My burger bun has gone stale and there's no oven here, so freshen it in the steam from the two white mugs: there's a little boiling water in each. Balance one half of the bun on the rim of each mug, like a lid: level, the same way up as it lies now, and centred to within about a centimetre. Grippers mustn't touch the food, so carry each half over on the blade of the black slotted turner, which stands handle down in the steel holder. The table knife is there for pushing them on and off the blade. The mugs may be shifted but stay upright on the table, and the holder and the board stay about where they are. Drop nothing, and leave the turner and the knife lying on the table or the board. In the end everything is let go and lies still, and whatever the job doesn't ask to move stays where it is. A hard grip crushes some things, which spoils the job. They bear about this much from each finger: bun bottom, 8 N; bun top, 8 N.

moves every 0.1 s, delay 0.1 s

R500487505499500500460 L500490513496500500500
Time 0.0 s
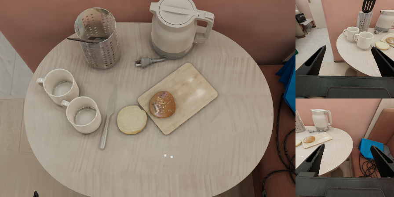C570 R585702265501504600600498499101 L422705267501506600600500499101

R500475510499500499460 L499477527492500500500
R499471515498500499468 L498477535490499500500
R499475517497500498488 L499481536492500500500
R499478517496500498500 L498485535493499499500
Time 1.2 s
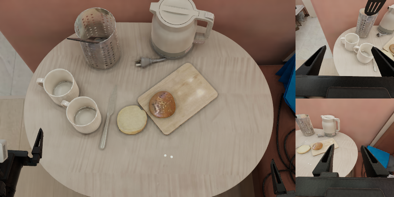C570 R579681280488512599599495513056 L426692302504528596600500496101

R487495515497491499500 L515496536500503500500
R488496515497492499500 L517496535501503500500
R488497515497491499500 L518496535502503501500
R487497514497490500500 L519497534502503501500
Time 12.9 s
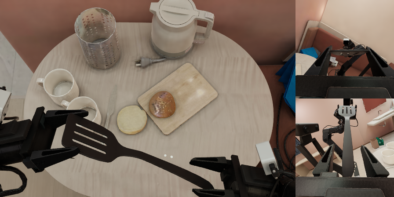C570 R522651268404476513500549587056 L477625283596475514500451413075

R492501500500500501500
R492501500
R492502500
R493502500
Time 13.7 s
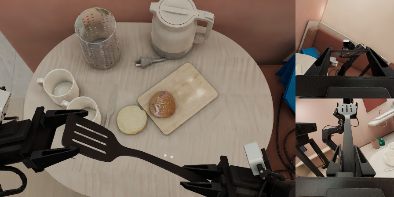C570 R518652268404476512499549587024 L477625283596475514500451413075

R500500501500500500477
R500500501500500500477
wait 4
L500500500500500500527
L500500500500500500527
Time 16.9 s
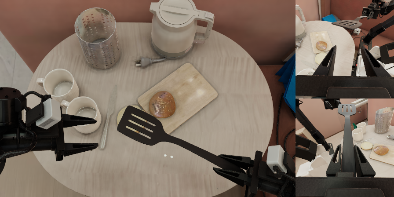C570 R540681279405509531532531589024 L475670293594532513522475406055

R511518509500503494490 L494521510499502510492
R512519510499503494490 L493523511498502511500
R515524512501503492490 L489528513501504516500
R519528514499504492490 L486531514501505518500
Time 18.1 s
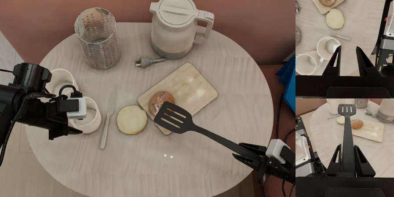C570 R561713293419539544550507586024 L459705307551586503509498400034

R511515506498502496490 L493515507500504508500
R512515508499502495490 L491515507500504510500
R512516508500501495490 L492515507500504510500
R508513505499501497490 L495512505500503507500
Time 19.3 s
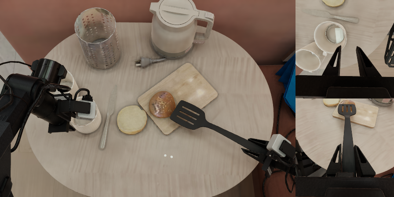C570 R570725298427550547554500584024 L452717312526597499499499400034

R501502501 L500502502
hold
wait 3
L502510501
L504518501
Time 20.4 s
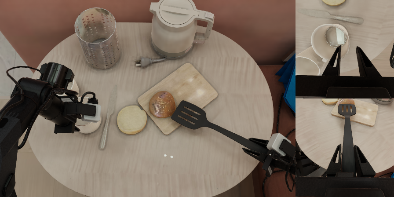C570 R571726299428551547554499584024 L454725313524597500497501400034

L502510499
L501509499
L501509499
L501509499
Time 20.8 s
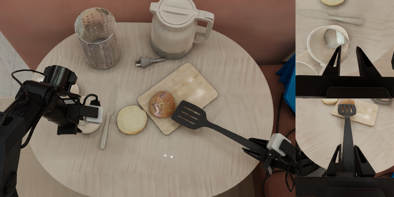C570 R571726299428551547554499584024 L455728313524597500497501400034

L502509499
L501507499
L501505499498500500466
L500502499499500500466
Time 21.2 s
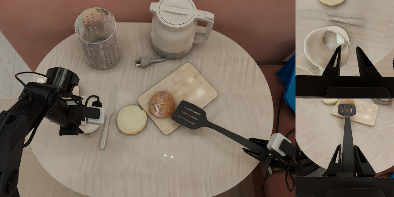C570 R571726299428551547554499584024 L455731313524597500497500400027

L500501499499500500480
L500500499500500500494
L500501499500500500494
L500500499500500500494
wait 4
L496493498500498500494
L493485495500497500494
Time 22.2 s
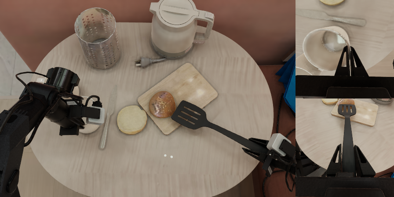C570 R571726299428551547554499584024 L455732313524597500497500400007

L481484490499493500494
L471484489501489499494
L473486492503490499494
L473492494503490499494
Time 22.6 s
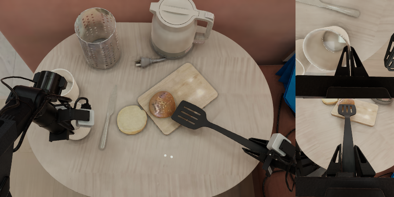C570 R571726299428551547554499584024 L447729308523597498507496400006

L473498496503490499494
L472499496502490500494
L479498497502492500494
L485500500503494500494
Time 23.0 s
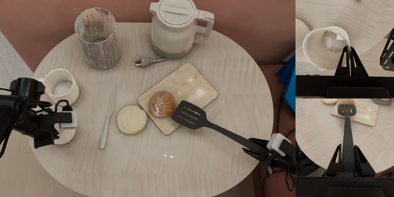C570 R571726299428551547554499584024 L438729305523597501519496402006

L488501502503495500494
L490502502502496500494
L491501502502497500494
L492500502502497500494
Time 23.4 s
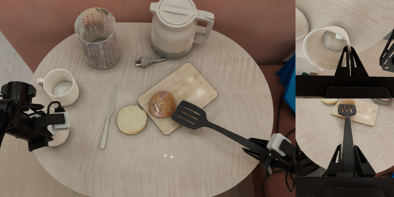C570 R571726299428551547554499584024 L434731304523597502524496403006

L494499503502498500494
L497501502
L498504502
L498505502
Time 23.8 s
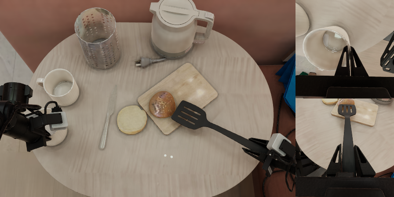C570 R571726299428551547554499584024 L432731305523597504526498404006

L498504502
L498502501
L499502501
L499502501
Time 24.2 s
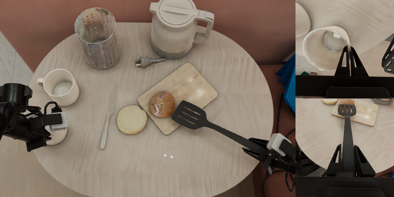C570 R571726299428551547554499584024 L432732305523597506526499404006

L499502501
L499502501
L499502500
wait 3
L500501499500499500524
L500501500500499500524
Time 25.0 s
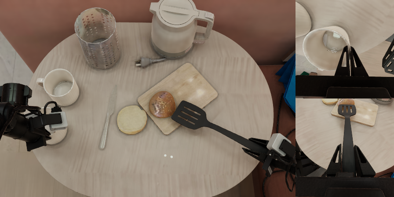C570 R571726299428551547554499584024 L432732305523597506527499404009

L500499500500500500517
L500496502
L500497501
L500497502
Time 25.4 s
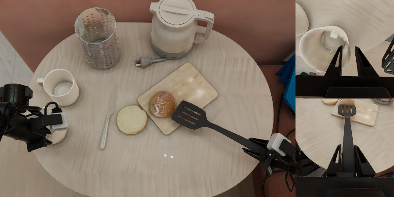C570 R571726299428551547554499584024 L432733305523597505527498404029

hold
L497483500
L495467498501499499500
L505465503504493497500
L516473506505488495500
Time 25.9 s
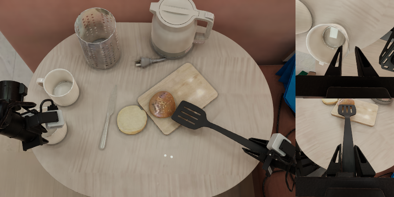C570 R571726299428551547554499584024 L431728305523597504528498404029

L525487506505486494500
L528495506505485493500
L529501505506485493500
L528505504506485494500
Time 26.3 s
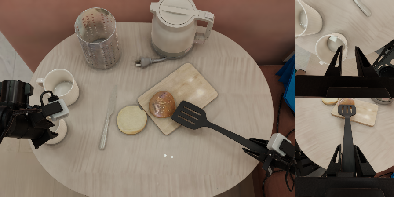C570 R571726299428551547554499584024 L440721308529594518551501414029

L526508503506485495500
L524510502506484495500
L523513502506484495500
L523515502506485495500
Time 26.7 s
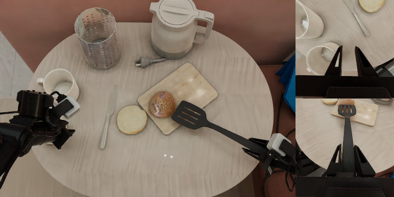C570 R571726299428551547554499584024 L448723311530590532570502428029

L523517502506485495500
L522518503505484496500
L522521503505484496500
L522524504505485496500
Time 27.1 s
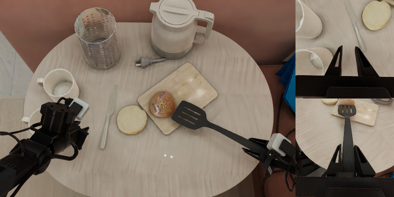C570 R571726299428551547554499584024 L458729314525583550588503452029

L520524503504487497500
L517520502503489499500
L514516502503492499500
L510512501502495499500
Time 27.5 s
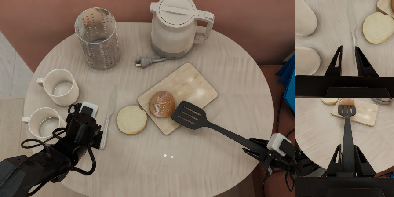C570 R571726299428551547554499584024 L464736316517578560596501471029

L507511501501496500500
L507509501501496500500
L507508501501496499500
L506508501501496499500
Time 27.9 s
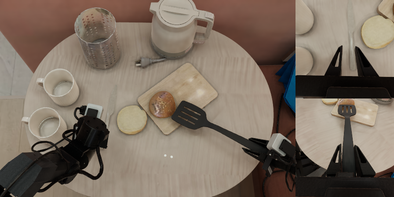C570 R571726299428551547554499584024 L467739317514576563598501478029

L505508500501497500500
L505508500501497500500
L505507500500497500500
L503505500
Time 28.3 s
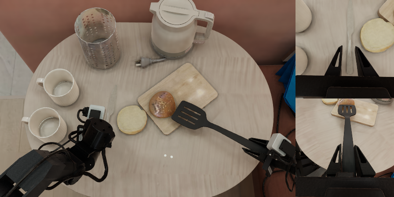C570 R571726299428551547554499584024 L469741318511575566599500484029

L502503499
hold
hold
L502507501
L503512501
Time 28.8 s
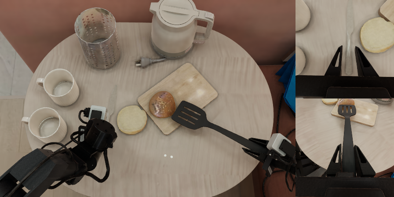C570 R571726299428551547554499584024 L469742318510575566599500484029

L502512501
L501510500
L501509500
L500510499
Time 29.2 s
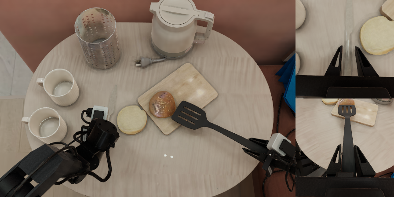C570 R571726299428551547554499584024 L470745319510575566599500484029

L500509499
L500509499
L499509499
L499507498500500500471
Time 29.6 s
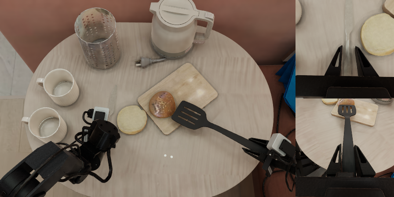C570 R571726299428551547554499584024 L471748319510575566599500484029

L499504498500500500471
L500501499500500500484
L500501499499500500489
L499501499499500500489
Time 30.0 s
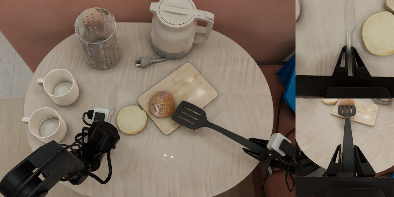C570 R571726299428551547554499584024 L470749319511574566599500484011

L500501500500500500489
L500500500
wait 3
L500492500
R501500500 L500484500
R501500500501501500490 L504473501499504501490
R501500501 L510464504499508500490
R501500500501500501490 L519459508500511499490
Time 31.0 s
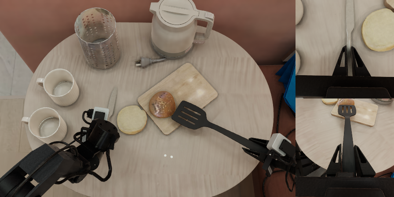C570 R571726299428551547554499584024 L470745317510578562598502481011

L522460509499512499490
L520468508499510499490
L521469508499510499490
R500500501501499501490 L522472506498511500490
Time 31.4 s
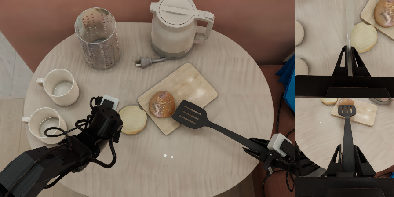C570 R572726299428551547554499584024 L478733320520580557594501466011

R499500501 L521473506499510499490
L517478506500507499490
L514483504500506500490
L512487502500506500490
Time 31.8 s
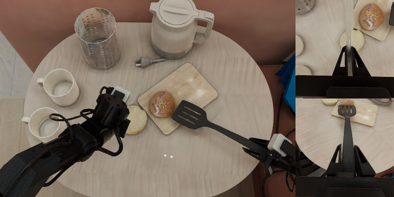C570 R571726299427550547554499584024 L484725321526581552589500455011

R499500501 L511489502500505500490
L509491502500504500490
R499500501500499501490 L508492502500503500490
L507493501500503500490
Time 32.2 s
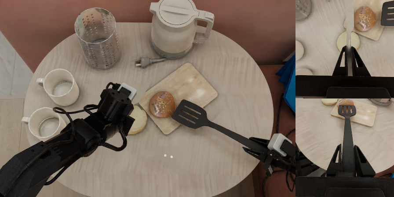C570 R572726299427550547554498584024 L487722321528582550586501450011

R500502501 L505498501
L504502501
R499501501 L502504500
L502502500
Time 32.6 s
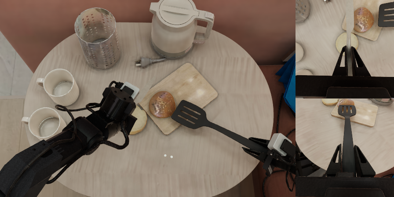C570 R571727299427549547554500584024 L489722322529582548585501448011

hold
L501498501
L501498501
L501498500
hold
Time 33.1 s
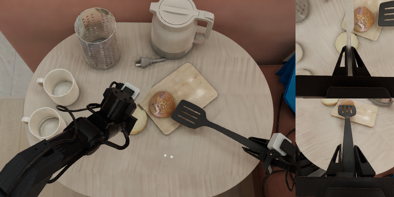C570 R571727300427549547553499585024 L489722321529583548585501448011

hold
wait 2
R501507499499500501490 L500514500497502501490
R502514497 L498528500493503503490
R502519495498500501490 L496537500493502504490
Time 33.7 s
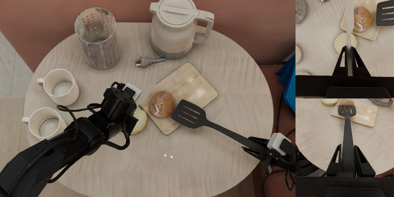C570 R571728300426549547553499585024 L490724321531583546584500445011

R502520495 L495537500495500503490
R501515497 L497530500
R501511498 L498525500
R496506502 L498514500
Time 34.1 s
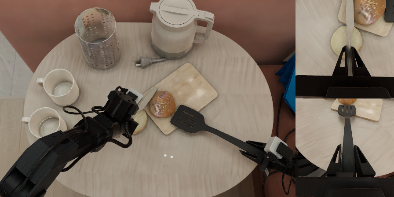C570 R571735299426549545553501585024 L489738321528587541583499444011

R492503505 L498505500
R485502507
R481501509
R477501510
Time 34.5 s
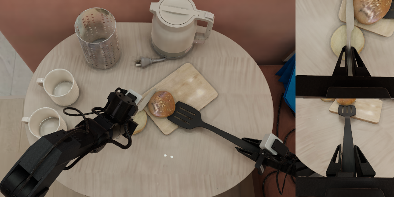C570 R568735302426549547554501584024 L489740322528587541583499445011

R476501511
R484501507
R487501506
R487501507
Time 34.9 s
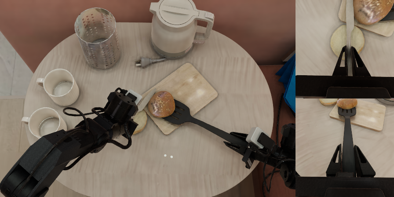C570 R560735306426549546553501585024 L489740322528587541583499444011

R486500507
R490500505
R492501505
R493501505
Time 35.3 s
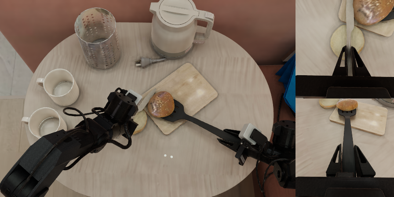C570 R556735307425549546553501585024 L489740321528587541583499444011

R493501505
R494500505
R493500505
R494500505
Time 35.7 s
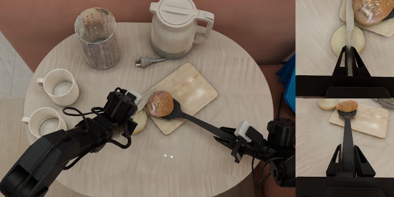C570 R554735309425549546553502585024 L489740322528587541583499445011

R496501503
R499501502
hold
hold
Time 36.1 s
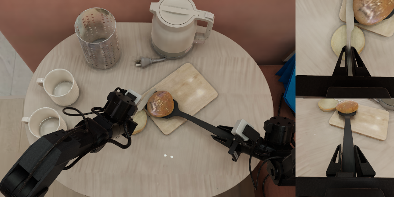C570 R552735310425549545553501585024 L489740322528587541583499445011

hold
R501498501 L496493503
R501496501 L492486505
R497487506500499500490 L486473509501499500490
R493480509500498501490 L482461513503496499490
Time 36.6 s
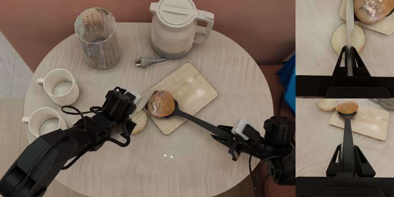C570 R552735311425549545552502585024 L487738321527588539583499444011

R484477518502494502490 L478458514505492498490
R477479525504491502490 L475463512506490498490
R476483525504490503490 L475470509505490498490
R475485523503490503490 L474474504504489499490
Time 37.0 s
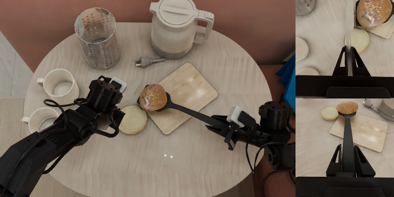C570 R546728317421547539546503589024 L479725325525585546587500451011

R473487522501490502490 L472475500504488499490
R471485522502490503490 L471475497504489499490
R470484521502490503490 L469477495503489499490
R470485520502490503490 L469479493503488500490
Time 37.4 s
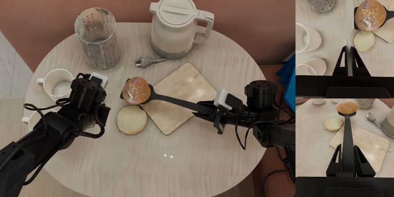C570 R536724325415545529534504594024 L469716325519583553594500465011

R469485520502490503490 L469480492503488500490
R468488519502490503490 L471481492503489500490
R467489519502490503490 L470481494503489501490
R467491518501491503490 L470482494503489501490
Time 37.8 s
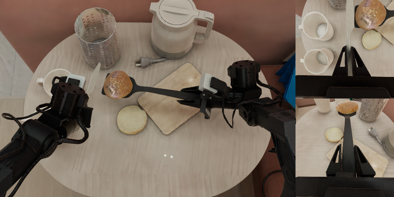C570 R524718333411541518521503598024 L458709322511582557598502479011

R467494518501491503490 L476486497504491501490
R468498516501492503490 L482490499503493501490
R471499515501493503490 L487495500502495501490
R478500510500494502490 L489496500502496501490
